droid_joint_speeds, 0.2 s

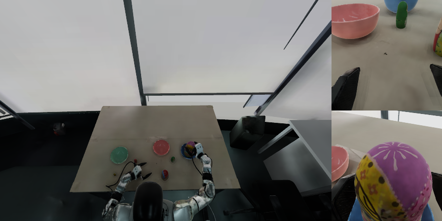R joints -40 -58 24 36 56 5 40, 416 -256 133, 84 47 -26, 49 -87 -1, 81. L joints -8 38 -16 1 -26 -2 -42, 277 63 43, 50 -84 -20, -86 -51 2, 81. Camera -46 -45 1077, 65 -2 -76, -1 -100 2

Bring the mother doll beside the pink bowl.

[-0.01, 0.00, 0.00, 0.00, 0.00, 0.00, 0.00, 0.01, 0.00, 0.00, 0.00, 0.00, 0.00, 0.00, 0.00, 0.00]
